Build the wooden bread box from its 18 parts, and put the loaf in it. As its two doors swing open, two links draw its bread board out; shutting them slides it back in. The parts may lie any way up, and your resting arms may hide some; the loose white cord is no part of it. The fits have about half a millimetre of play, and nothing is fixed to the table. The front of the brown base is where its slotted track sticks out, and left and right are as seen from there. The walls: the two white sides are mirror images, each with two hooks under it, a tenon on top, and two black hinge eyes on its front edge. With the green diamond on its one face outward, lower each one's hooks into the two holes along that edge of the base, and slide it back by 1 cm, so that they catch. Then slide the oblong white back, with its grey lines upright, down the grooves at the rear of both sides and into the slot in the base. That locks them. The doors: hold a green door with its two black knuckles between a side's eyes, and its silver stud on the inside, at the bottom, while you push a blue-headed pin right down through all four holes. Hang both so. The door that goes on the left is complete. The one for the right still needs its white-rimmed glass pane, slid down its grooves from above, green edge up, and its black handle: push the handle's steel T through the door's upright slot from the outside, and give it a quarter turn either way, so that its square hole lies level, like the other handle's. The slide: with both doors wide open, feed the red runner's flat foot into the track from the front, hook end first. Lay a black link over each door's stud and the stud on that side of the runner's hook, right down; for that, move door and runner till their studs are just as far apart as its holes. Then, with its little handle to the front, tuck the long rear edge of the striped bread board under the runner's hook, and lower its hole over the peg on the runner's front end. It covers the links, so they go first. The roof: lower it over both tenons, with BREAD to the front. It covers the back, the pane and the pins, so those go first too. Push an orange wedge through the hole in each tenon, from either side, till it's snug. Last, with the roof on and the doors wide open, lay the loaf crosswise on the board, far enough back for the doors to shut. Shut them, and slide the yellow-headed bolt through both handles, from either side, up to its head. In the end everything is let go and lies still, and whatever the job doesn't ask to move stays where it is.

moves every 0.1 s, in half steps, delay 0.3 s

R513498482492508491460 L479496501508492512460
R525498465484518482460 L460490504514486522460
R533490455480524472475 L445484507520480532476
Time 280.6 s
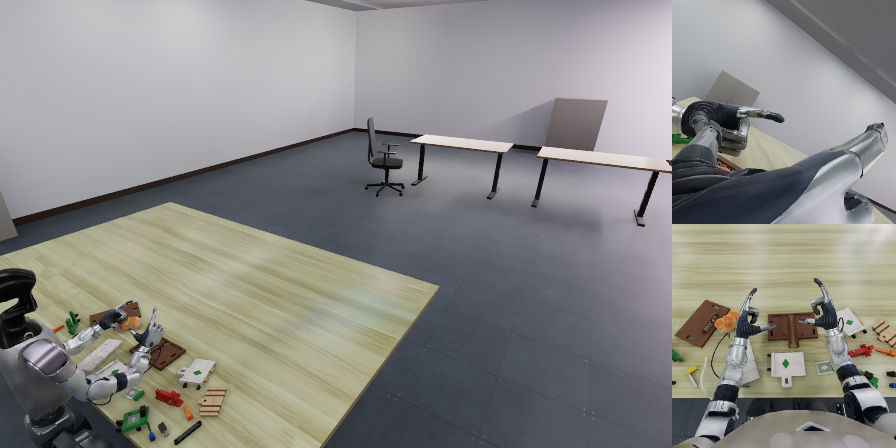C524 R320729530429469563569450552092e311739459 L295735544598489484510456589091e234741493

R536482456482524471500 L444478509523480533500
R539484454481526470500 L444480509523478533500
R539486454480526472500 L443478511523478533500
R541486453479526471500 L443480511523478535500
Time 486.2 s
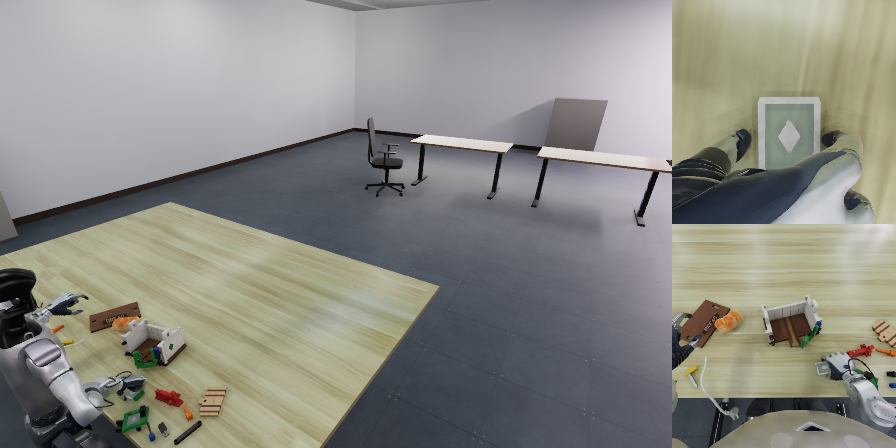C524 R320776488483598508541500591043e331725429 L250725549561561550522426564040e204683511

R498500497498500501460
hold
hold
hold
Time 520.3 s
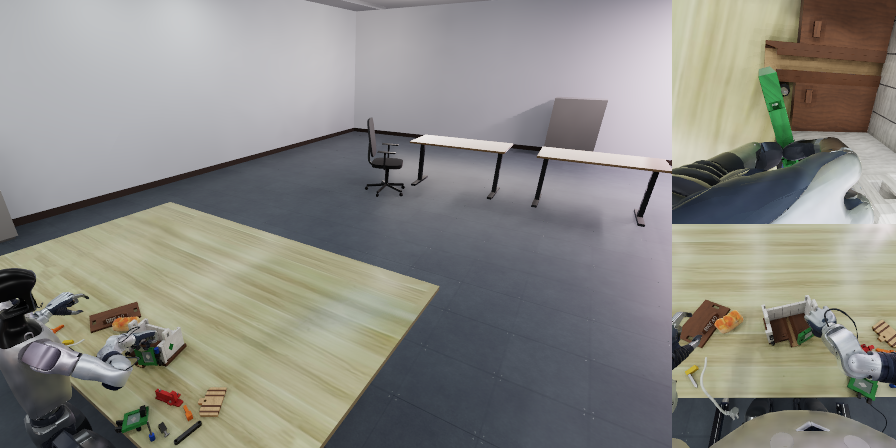C524 R323754520503599513522487597000e338720457 L250725549561561551522425563044e204683511

R500506496
R498506497
R498506497
R500506496
R500506496
R500506496
R500506496
R499488498
R499470498500500500500
R499452498
R501436502509500499500
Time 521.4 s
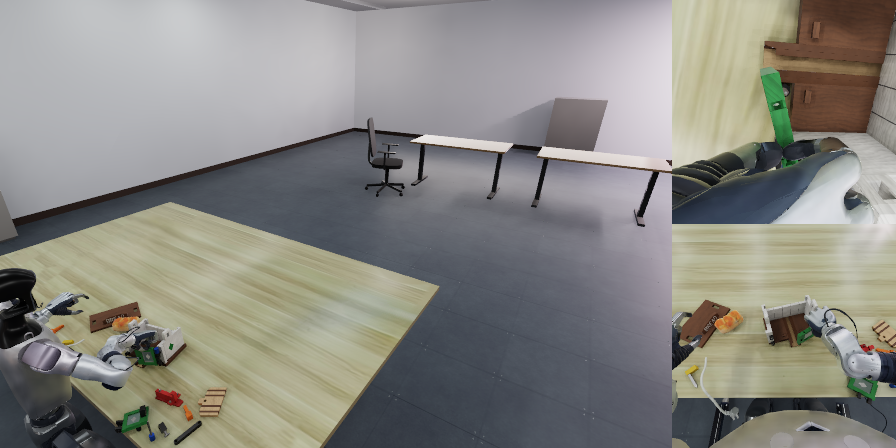C524 R323754520503599512522487597000e338719458 L250725549561561551522425563044e204683511

R524418504521506499540
R545408500531510499540
R564396492540514500531
R568392487546514501510
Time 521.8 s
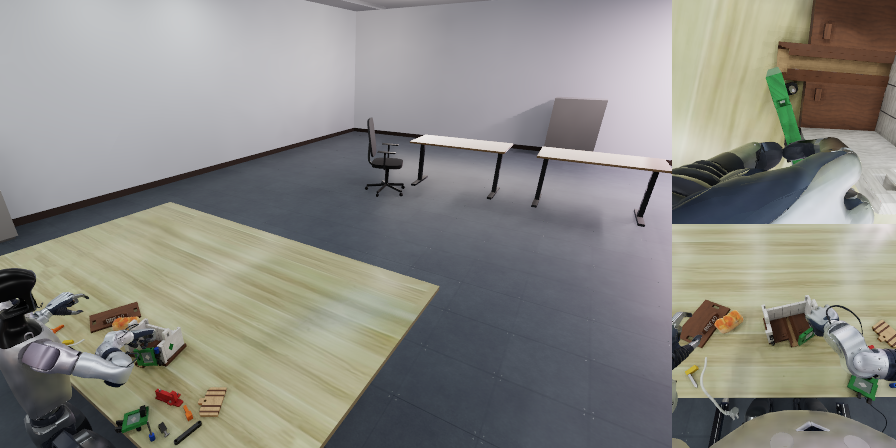C524 R324748517502600509523491597012e340716456 L250725549561561551522425563044e204683511

R566394481549516502505
R564398478550516501500
R559412469549514499500
R555422463551514498500
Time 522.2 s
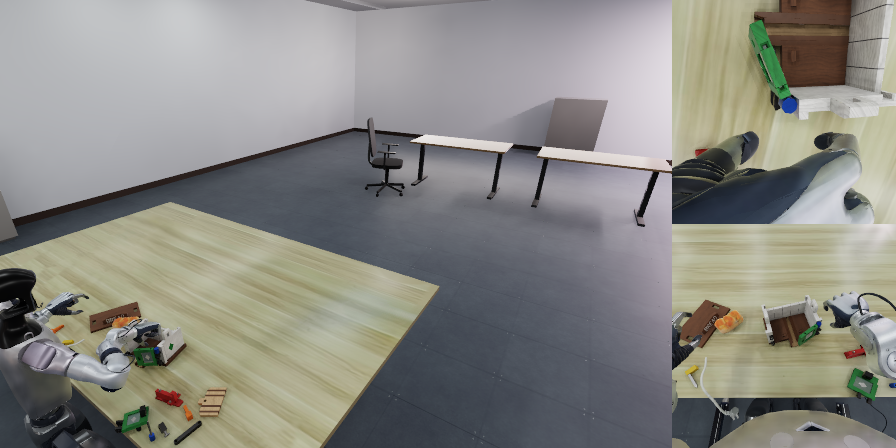C524 R336735513503596527533474590040e343710445 L250725549561561551522425563044e204683511

R534436478540508496500e484492441
R529442472542508495500e476496440
R532450458545510493500
R530456462535510492500
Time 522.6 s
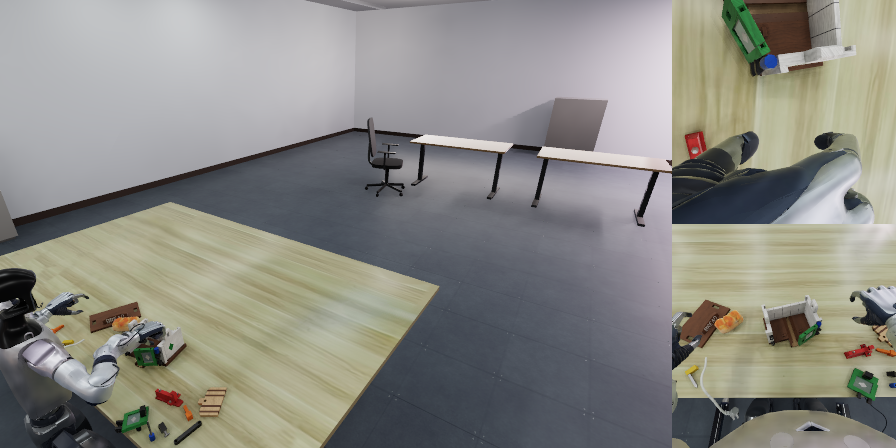C524 R344729506504590543543460581040e341707431 L250725549561561551522426563044e204683511

R523450466538508490500
R523460462538508490500
R523478450533510493500
R522468464533506488500
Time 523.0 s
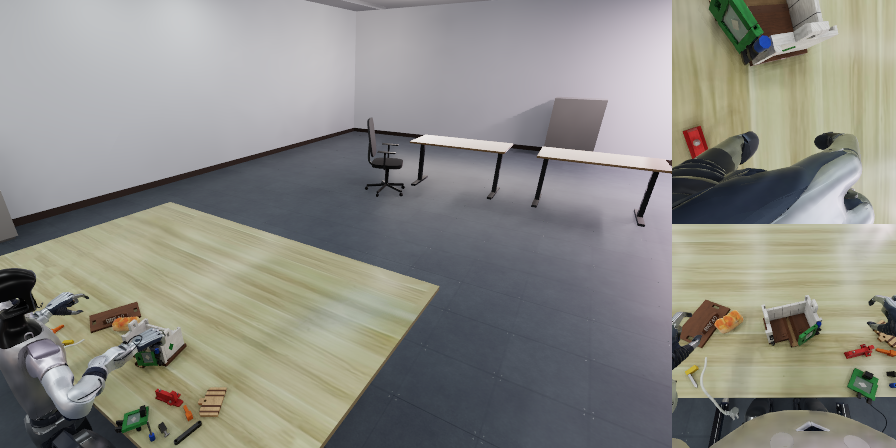C524 R349726497507580559549446568040e334706418 L250725549561561551522426563044e204683511

R517476470526504488500
R513482475520504490500
R509484480515504490500
R508486483513502491500
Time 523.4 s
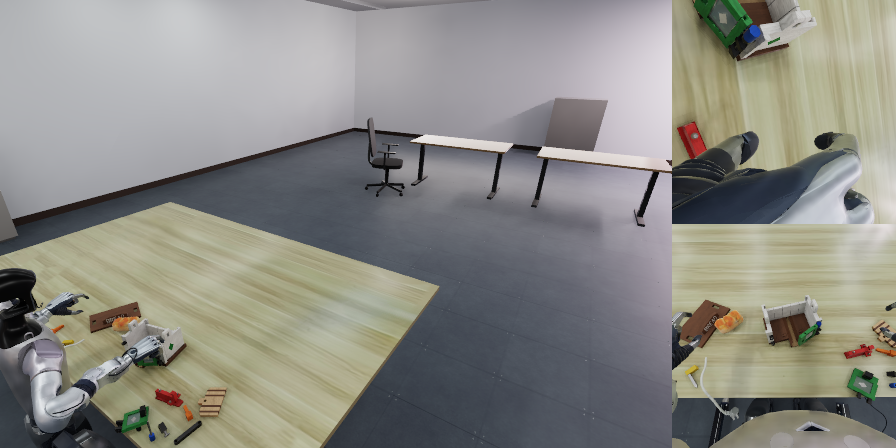C524 R352726488510571569554438556040e327707410 L250725549561561551522426563044e204683511

R507488486511502491500
R507490486509502492500
R506490487509502492500
R507492486508502495500e482508490
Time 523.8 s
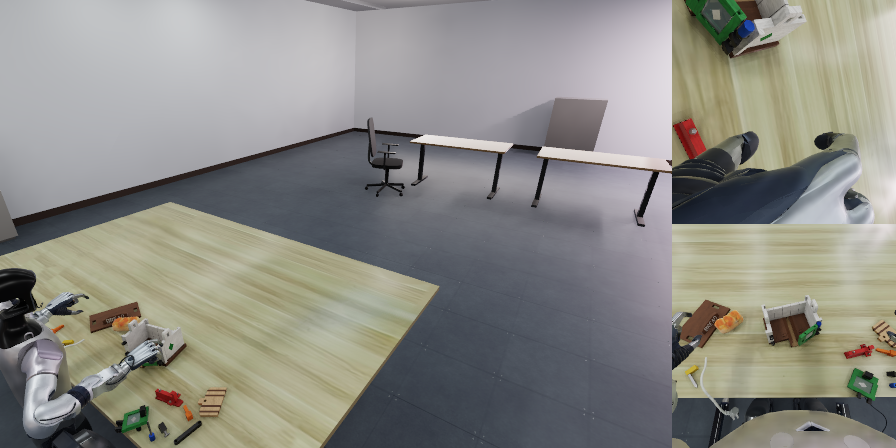C524 R353726485512567573555434551040e323707408 L250725549561561551522426563044e204683511

R505490490507500493500e484508494
R504490495505500492500
R502490499502500492500
R503490501501500494500
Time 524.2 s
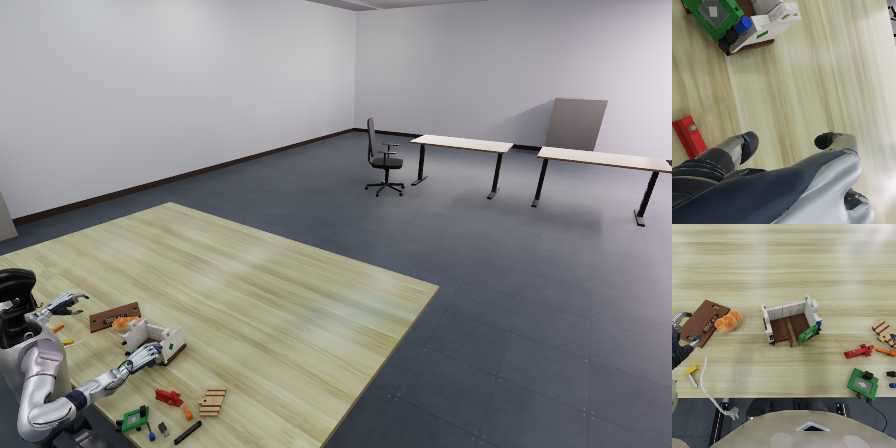C524 R354727482514564576556432547040e320708406 L250725549561561551522426563044e204683511

R502492499
R502490499
R501492502
R499494503
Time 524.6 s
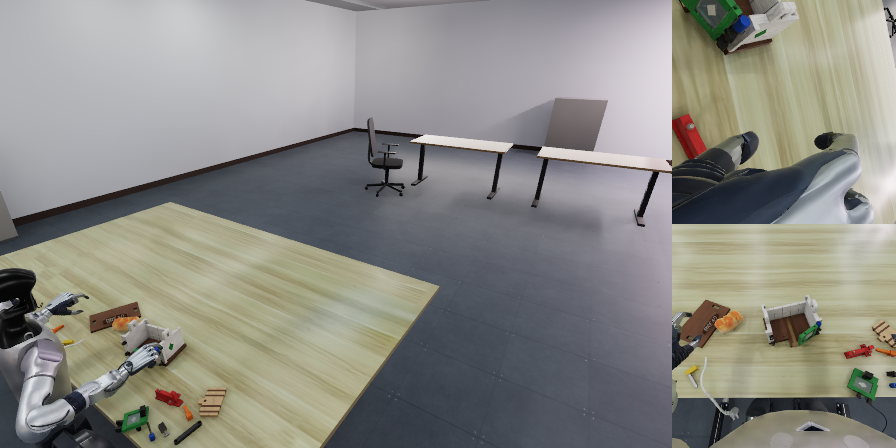C524 R354726482514563576555431547040e319709406 L250725549561561551522426563044e204683511

R498496501
hold
hold
hold
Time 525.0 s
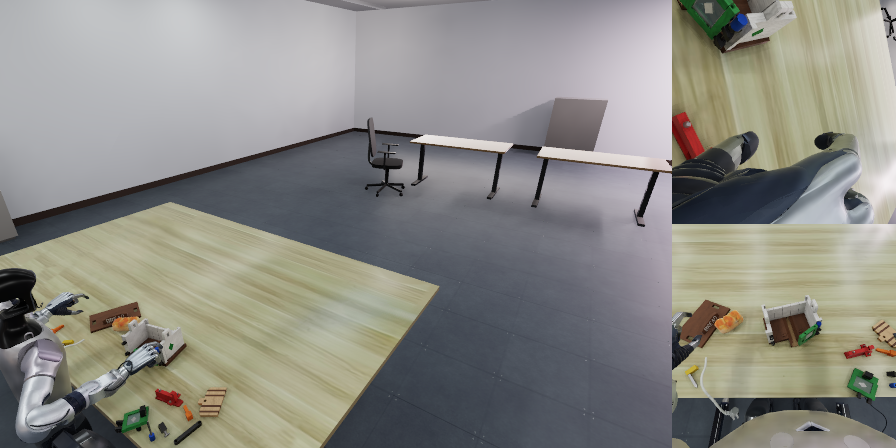C524 R355726482515562577554430546040e319709406 L250725549561561551522426563044e204683511

hold
R499506529492496505460
R498512560481492512460
R498518560479494516482
R493530556475494521500
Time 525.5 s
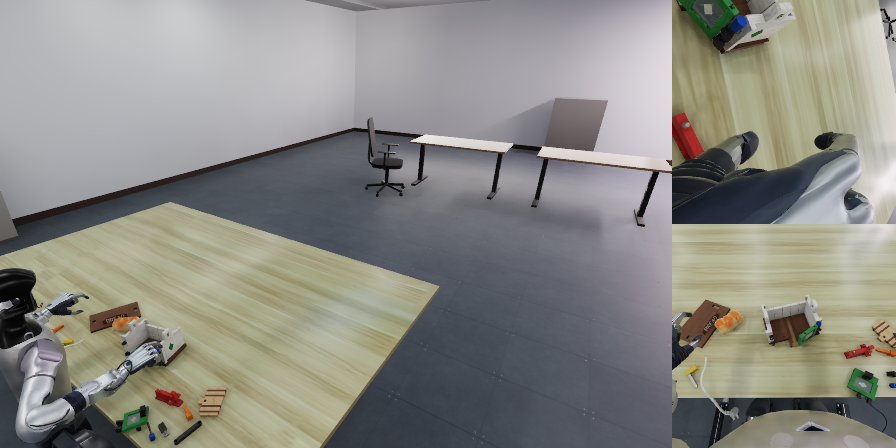C524 R354725483515563576553430548020e322709408 L250725549561561551522426563044e204683511

R488532560472494520500
R487526558475492516500
R482534554470492517500
R476534558468488516500
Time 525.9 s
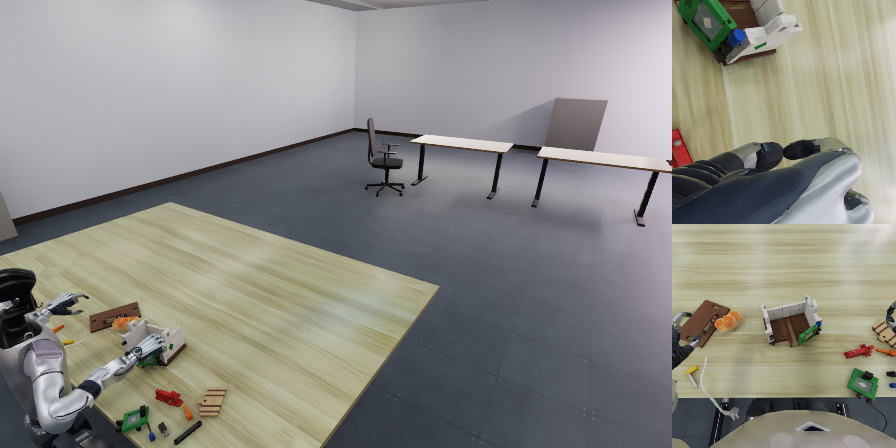C524 R353725496505571570553439558000e330710416 L250725549561561551522426563044e204683511

R479528549473490513500
R472534546470488509500
R467534549467486504500
R472522542475488502500
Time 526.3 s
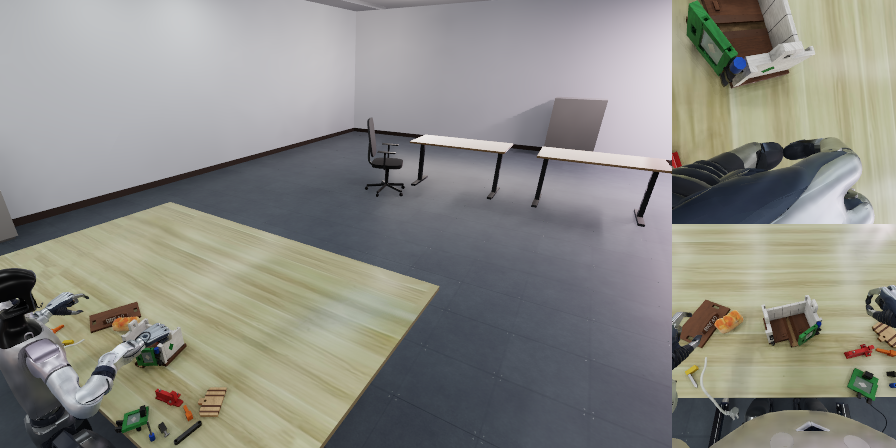C524 R349727506495579561552450569000e337712426 L250725549561561551522426563044e204683511

R467530533473488498500
R458530534469486496500
R443526537467480490500
R444532524465482487500
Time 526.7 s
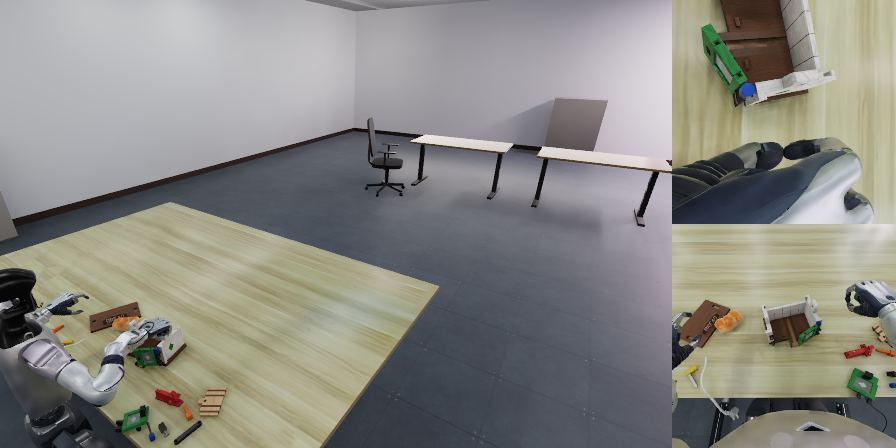C524 R343731514488587547547463580000e341713438 L250725549561561551522426563044e204683511

R464526511476488489500
R470522505481492489500
R472520501484492486500
R467514504485492484500
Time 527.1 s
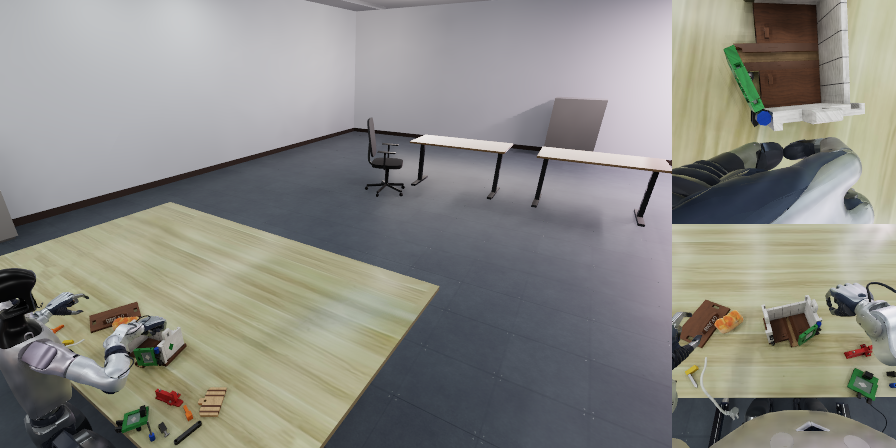C524 R332735520487595528534477591000e342713449 L250725549561561551522426563044e204683511

R476508503490494488500
R482504502492496488500
R486504500494496490500
R484502501495494489500
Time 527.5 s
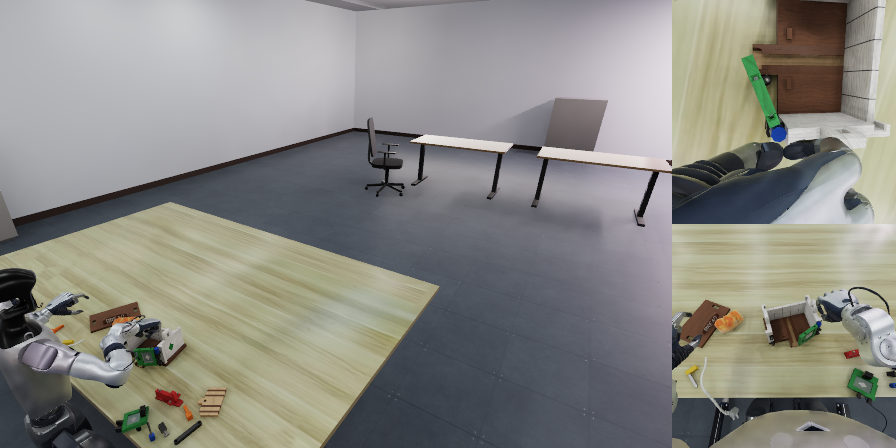C524 R327739520493598518529485595000e342713454 L250725549561561551522426563044e204683511

R484502501495496489500
R484500501495496489500
R485500502495496489500
R487500501496496490500
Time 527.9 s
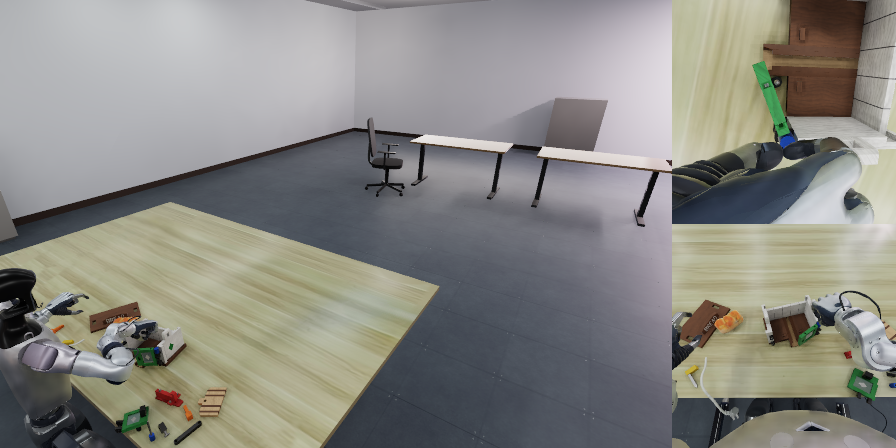C524 R325741519497599513526488596000e341713457 L250725549561561551522426563044e204683511

R492496503500498493500
R498494504
R500492507
R498490508
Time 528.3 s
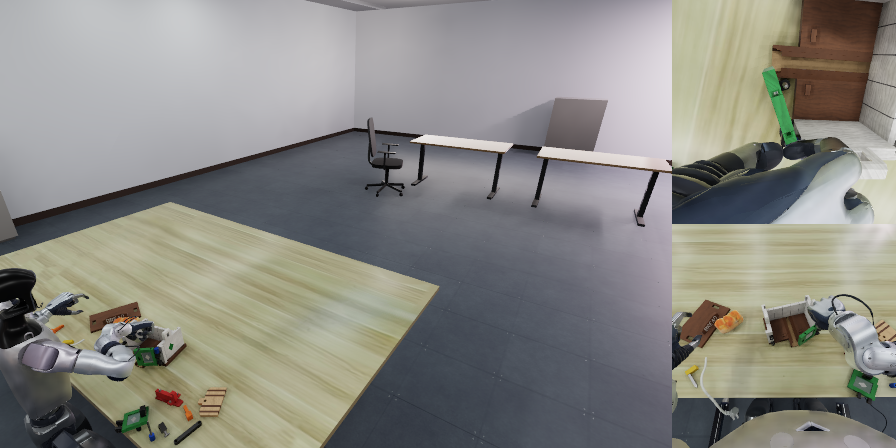C524 R323742518501600509523491597000e341713460 L250725549561561551522426563044e204683511

R500490507
R500490507
R500494504
R500496504
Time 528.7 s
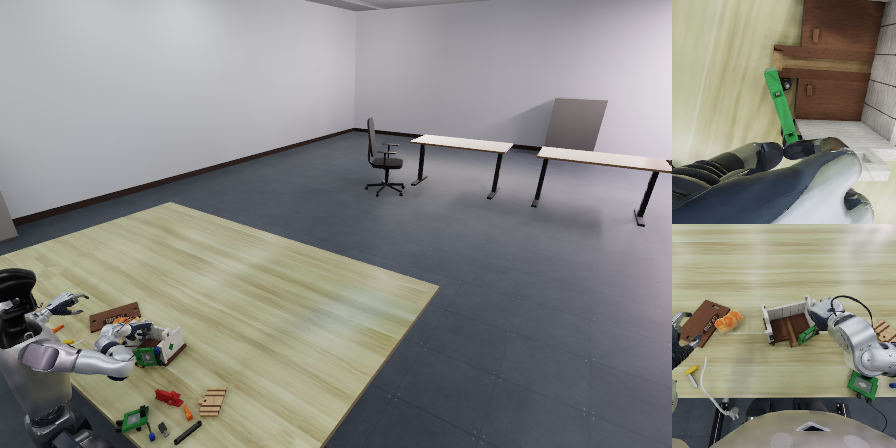C524 R322742518502600509523490597000e341713460 L250725549561561551522426563044e204683511

hold
hold
hold
hold
